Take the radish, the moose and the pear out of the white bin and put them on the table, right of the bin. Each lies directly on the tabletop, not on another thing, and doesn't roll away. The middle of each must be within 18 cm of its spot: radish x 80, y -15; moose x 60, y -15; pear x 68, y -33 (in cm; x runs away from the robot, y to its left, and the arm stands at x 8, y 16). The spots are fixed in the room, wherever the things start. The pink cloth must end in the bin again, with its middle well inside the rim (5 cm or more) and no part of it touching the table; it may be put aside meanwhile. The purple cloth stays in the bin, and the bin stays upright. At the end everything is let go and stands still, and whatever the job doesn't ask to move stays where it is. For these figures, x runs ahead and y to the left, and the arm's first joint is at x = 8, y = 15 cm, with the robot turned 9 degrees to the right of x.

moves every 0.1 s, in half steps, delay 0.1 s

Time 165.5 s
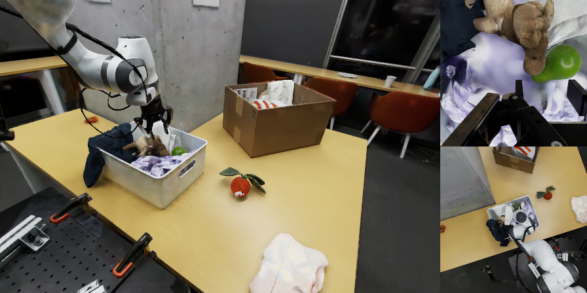C533 R447610429510598514580484558054e405481328

R500496497
R500496497
R498496496
R498496496
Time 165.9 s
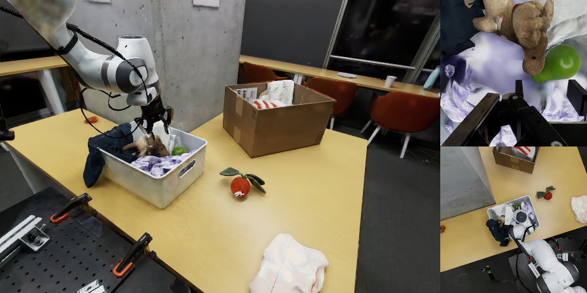C533 R447610429510598515579484559054e405481329

R498498496
R498498496
R498498496
R499526502
R499556507499498502500
R500598516
R504632524499494502500
R506632531
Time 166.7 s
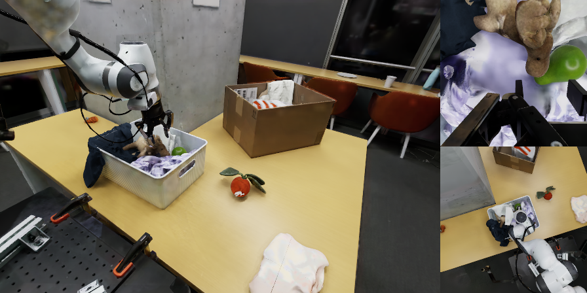C533 R447616429509599514579484560054e406484331

R509622533
R509594533
R509572530
R505542525
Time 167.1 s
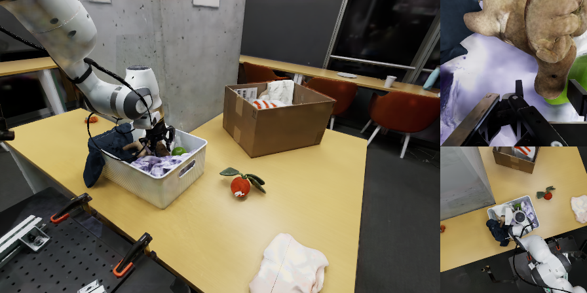C533 R448632430509599513577485561054e408494338

R505524519
R503512515
R501508511
R501508508
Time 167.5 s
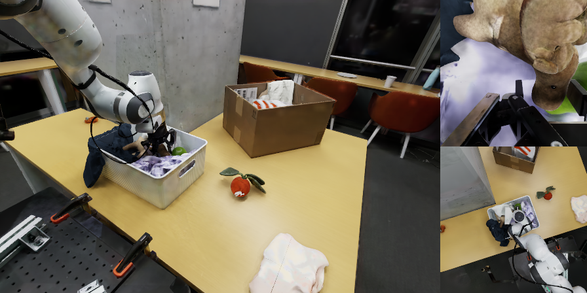C533 R448635432510599514577484561054e408498340

R499510507
R501510506
R501508506
R500504503
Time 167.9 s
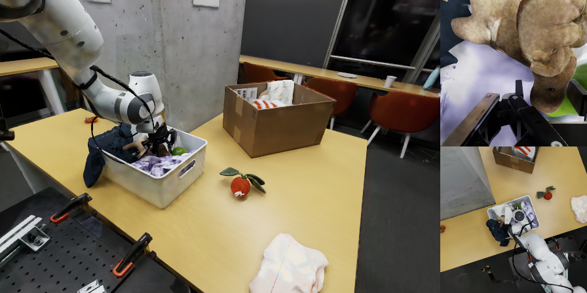C533 R449636433509599514578484561054e409498341

hold
hold
hold
hold
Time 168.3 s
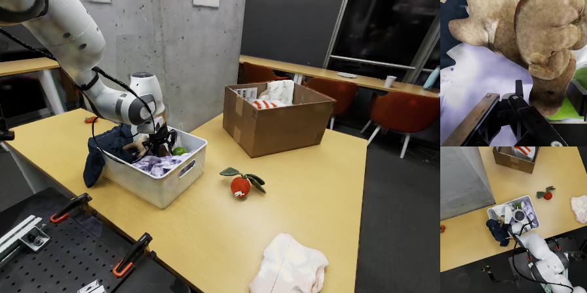C533 R449637433508599514578485561054e410499341

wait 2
R500498497500500500460
R500498497500500500460
R500498497500500500460
R500498497500500500460
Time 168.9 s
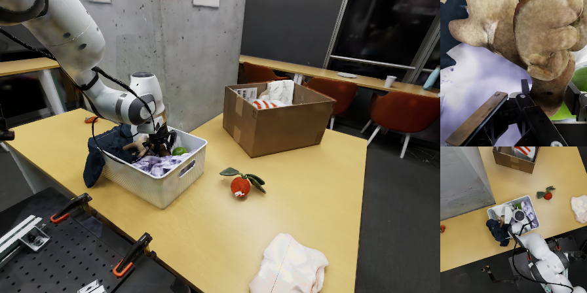C533 R449636433508599514578485561037e410499341

R500498497500500500463
R500498497500500500463
R500498497500500500463
hold
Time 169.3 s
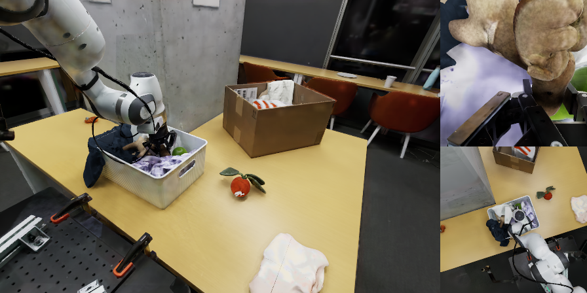C533 R449636433508599514578485561037e410499341

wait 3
R507486495
R513472493
R520458491
R524450486
R522446482
R516444477
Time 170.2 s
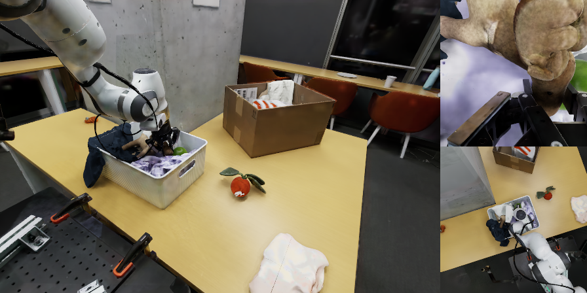C533 R453631434509598516577483561037e411497339

R510444472
R506444471
R502444468
R501444467
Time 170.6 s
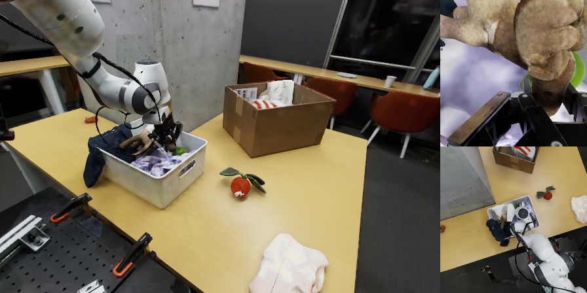C533 R456625432509598516577482561037e411493336

R504424467
R505404465
R512366463
R517338457
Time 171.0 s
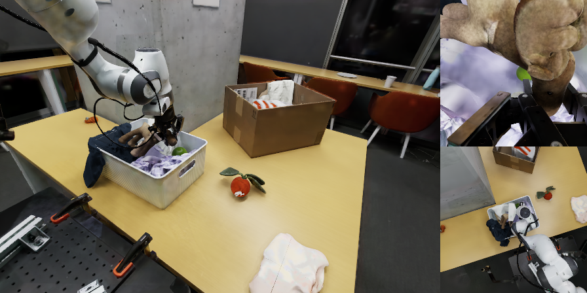C533 R457615430509598516577483561037e410486331

R540338435493500502490
R561350413489498504490
R589402384478492508490
R607450368467486512490
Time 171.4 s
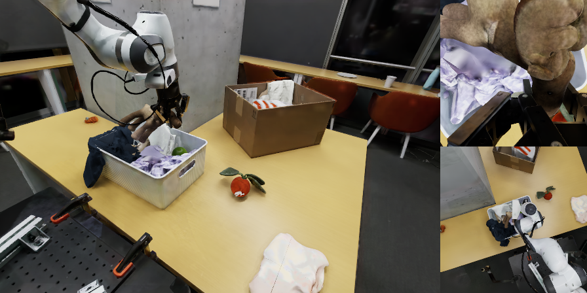C533 R465592423509599514577485562037e409476321

R618490364463484514490
R625510375463482514490
R632516386463482514490
R637518392463480511490
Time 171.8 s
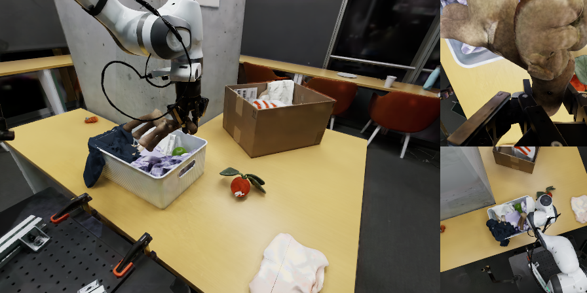C533 R482588401501600498572501570037e414474315

R641520393461480510490
R646520394461480507490
R647522393460480508490
R647524393458480507490
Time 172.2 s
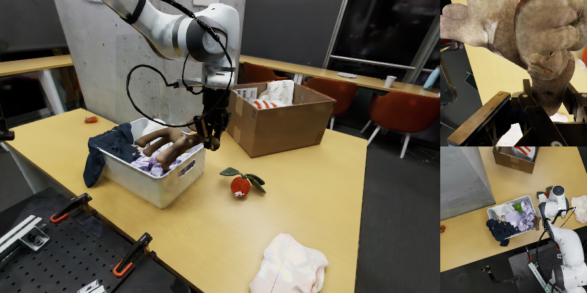C533 R503590380495598479563519575037e425482317

R642550399457480509490
R637574405458480507490
R610618432468484505490
R586650451479490501490
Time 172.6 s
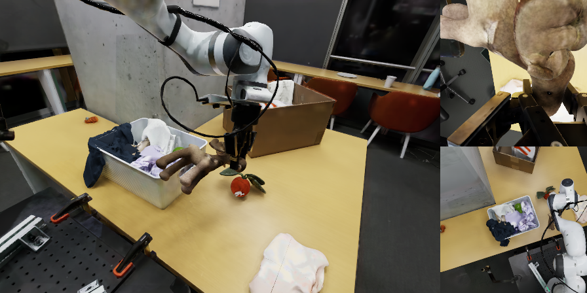C533 R520599364493593463555535576037e435494321

R555672477486494499490
R541678494488496496490
R531672507492496494490
R527664511494496492490
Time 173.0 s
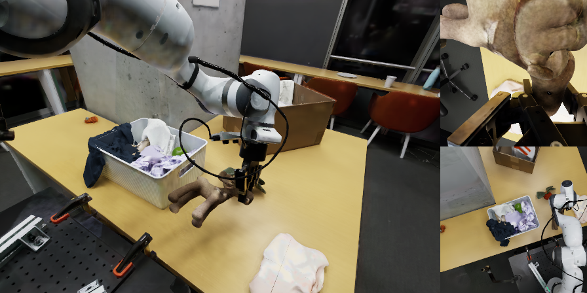C533 R524622359491591459552540575037e442508324

R526638513496498492490
R526616513496500492490
R524586515498502493490
R524566515499502492490
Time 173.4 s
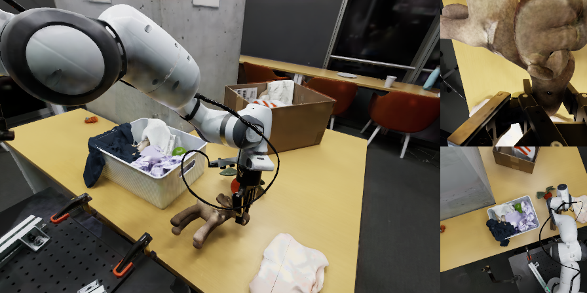C533 R524642359492590457551541576037e445521327

R521540515501504493490
R519522515501504493490
R516510515499504494490
R514506514499504494490
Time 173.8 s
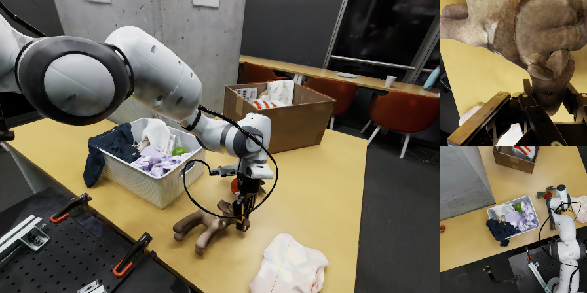C533 R526648359493590457551540576037e446528327

R511506512
R506506508
R503506505
R502504501
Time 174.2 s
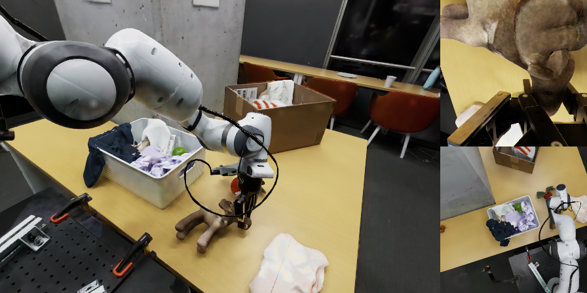C533 R527649361494590458553539576037e446529327

hold
hold
hold
hold
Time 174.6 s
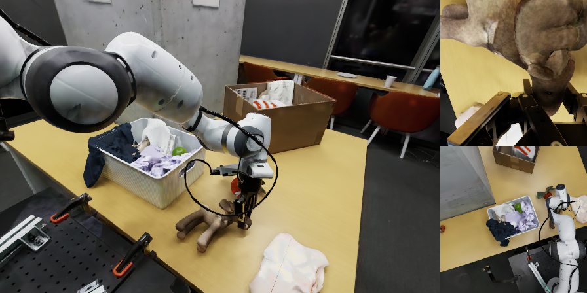C533 R527649361494590457553539575037e446530327

hold
hold
R500500497500498500525
R500500497500498500525
R498500499500498500525
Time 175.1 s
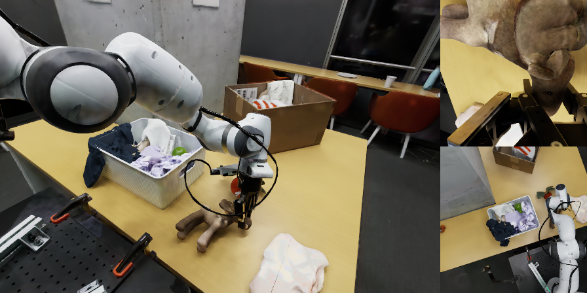C533 R527649361494590457554539575040e446530327

R498500499500498500519
R497500500500498500510
hold
hold
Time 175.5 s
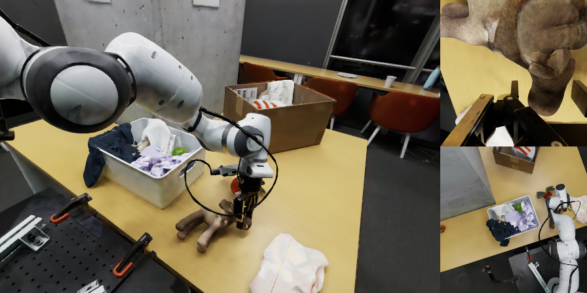C533 R527649361494590457553539575062e446530327

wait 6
R503470515
R504442527
R499398546504494501500
R490364559507488503500
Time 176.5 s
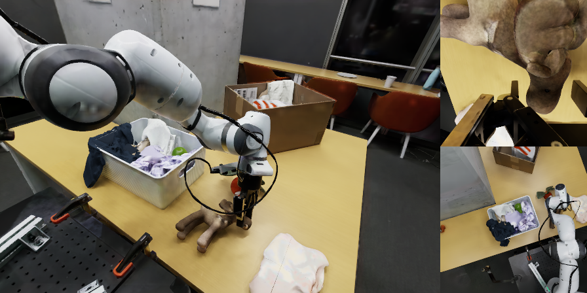C533 R528647363495590458553538576062e446528328

R470340566520472511500
R450330565529456516500
R422338568533446519500
R402348573539444519500
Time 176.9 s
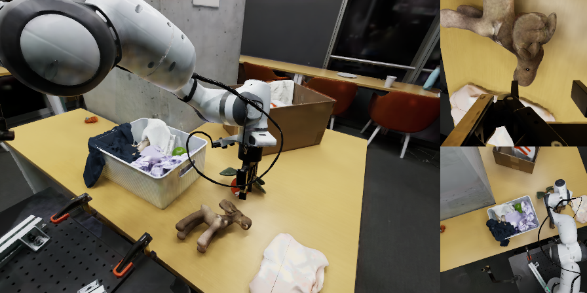C533 R526626375499594467539531587062e442515327

R394386571531438515500
R396420565527434511500
R404452558522428505500
R413472556517424501500
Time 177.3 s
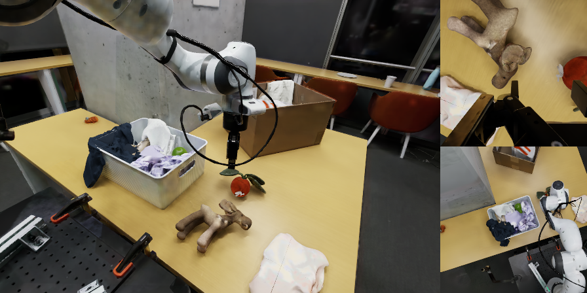C533 R513608389501598482506518598062e435495322

R415482560514422496500
R413484569513422493500
R410484576513422493500
R409484580513422493500
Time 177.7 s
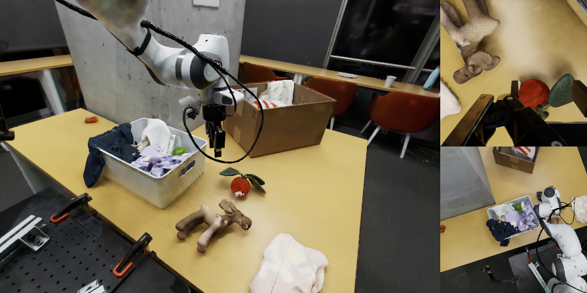C533 R497606403508599494462509592062e429487321

R413484581513422493500
R417484582513422493500
R422484581513422490500
R426486582513422490500
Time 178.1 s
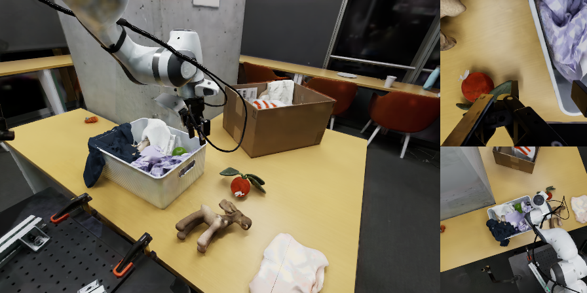C533 R483604415511599504431505572062e425485321

R436492572513426490500
R448500561513428493500
R452524556509452495500
R450548558505474497500
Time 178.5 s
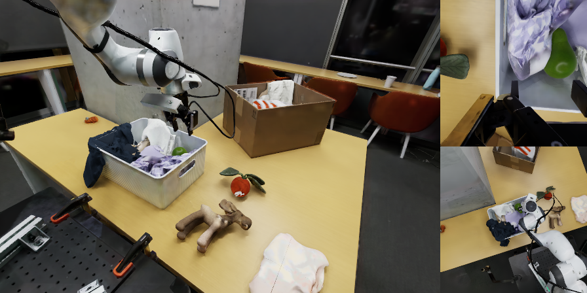C533 R468604428511598516407504537062e423485323

R464564551504490498500
R475572547
R499552536
R523530526501508498500
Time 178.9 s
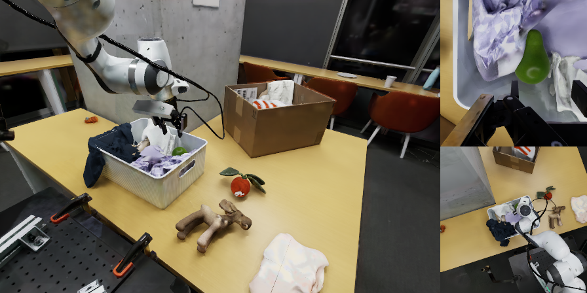C533 R459612432509598517405504530062e422487325

R536510522503510497500
R540500520503510497500
R537500517503510497500
R536502516503508497500
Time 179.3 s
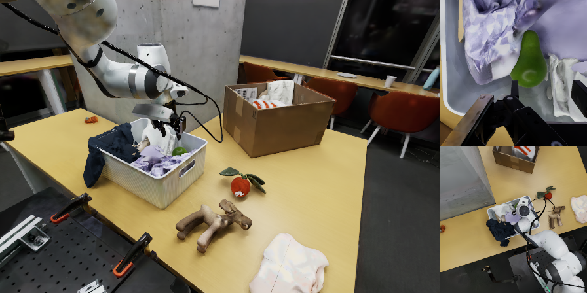C533 R459614433509598517405504531062e423489327

R530504514501508498500
R518506512
R508504509
R500502503
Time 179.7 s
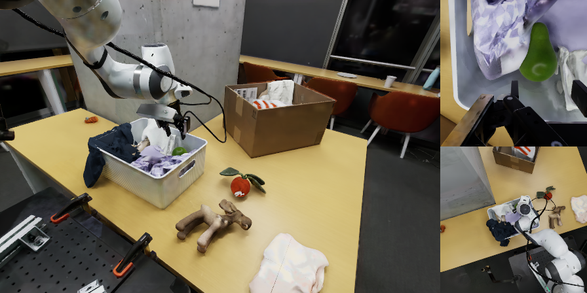C533 R462614435511598518406504534062e423491328

hold
R498498496
R499496494
R499496494
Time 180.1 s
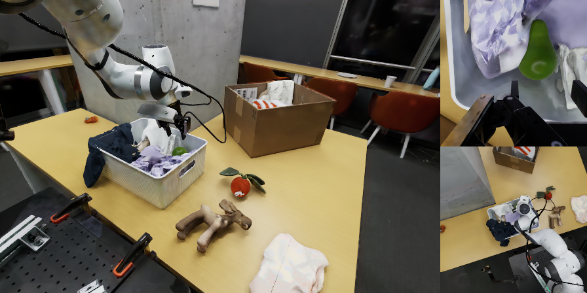C533 R462615436511598518406504534062e424492329

R498498493
R498498493
R499496494
R499496494
R498496496
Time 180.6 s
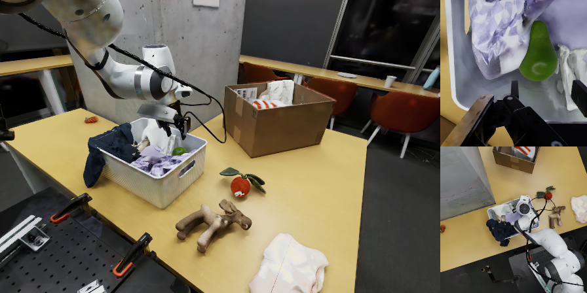C533 R462615436511598518406504534062e424492329

R500496497
R502524504498498499513
R506554512498498499513
R510594526501498498511
R512628539
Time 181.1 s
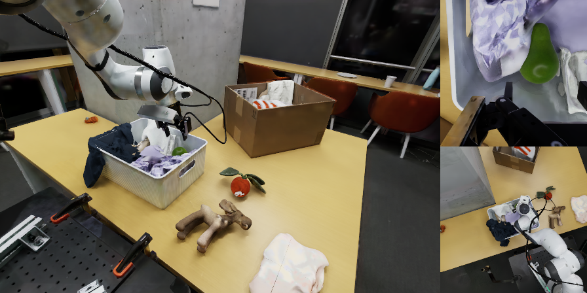C533 R463617435511598516406505534074e424493330

R515632545
R516624547
R516600544507500498500
R516576541507500498500
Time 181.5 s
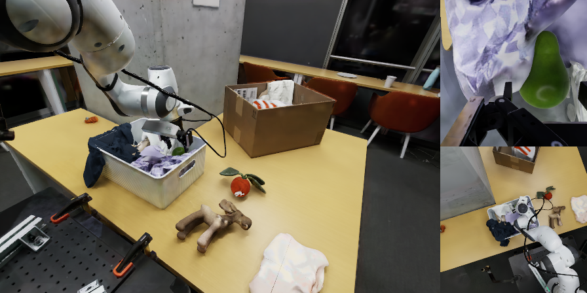C533 R463633437510598515406505533075e426504335

R514548537507500498500
R510528532507500498500
R508516525507500498500
R506512518507500498500
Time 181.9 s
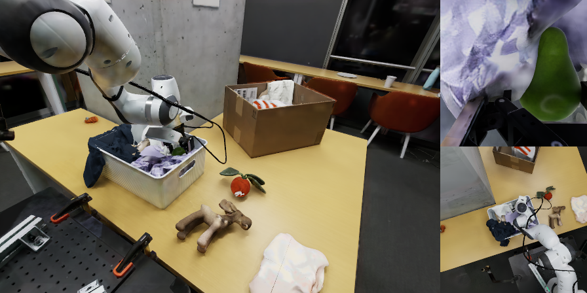C533 R464639439511598515406505533075e427510338

R506512515
R504514514
R503514513
R501512508
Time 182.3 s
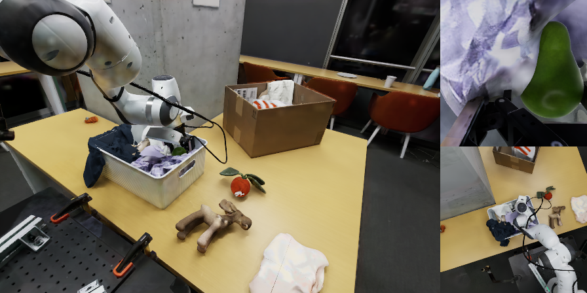C533 R465640441511598516406505533075e427511338

R501508506
hold
hold
R500494500
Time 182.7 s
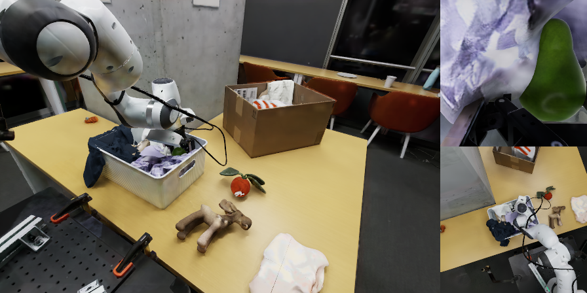C533 R465641442511598518406505533075e427513339

R498496499
R500496497
R498498496
R498498496
R498498496
R498498496
R498498496
R498498496497500500460
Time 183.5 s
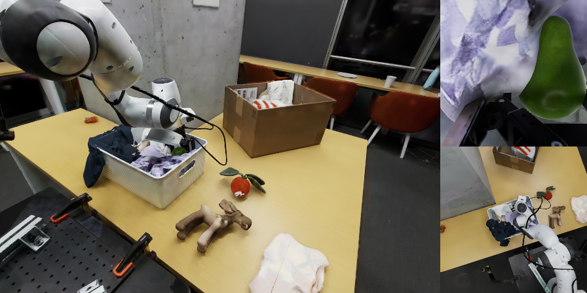C533 R465641442512598518406505533075e427513339

R498498496497500500460
R498498496497500500460
R498498496497500500460
R499500494497500500460
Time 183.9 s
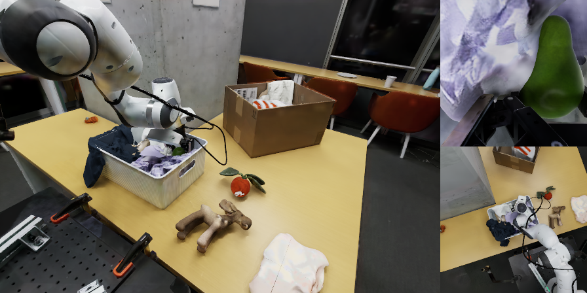C533 R465641442512598518406505533062e427513339

R499500494497500500460
R499500494497500500460
R501500496
R500500497
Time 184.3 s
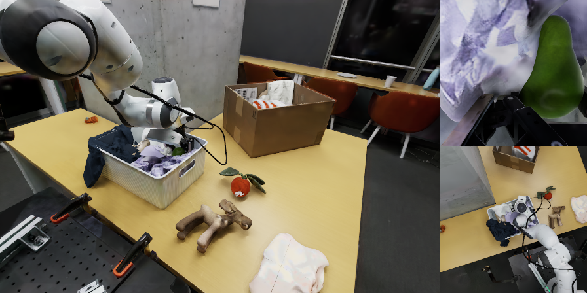C533 R465641442511598518406505533062e427513339

hold
hold
R498484499
R497468495
R493434489
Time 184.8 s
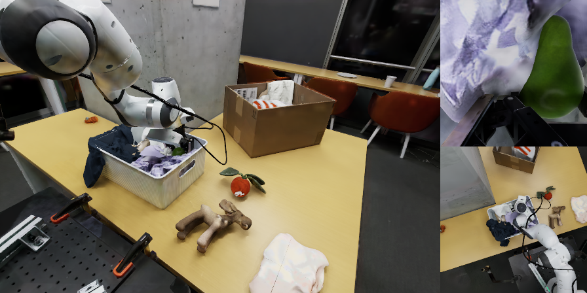C533 R465641441512598517406505533062e427512339

R488402483
R483360473
R477330468
R488318451
